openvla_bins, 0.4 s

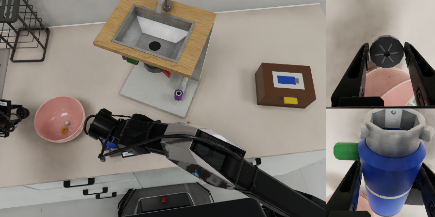R -115 91 767, -19 9 98, 17 98 -6, 56. L -441 16 757, 11 -15 98, 15 -97 -17, 38. Camera 763, 0 -42 -91

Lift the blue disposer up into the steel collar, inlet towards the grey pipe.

147 117 106 147 151 71 108 190 98 95 123 151 174 65
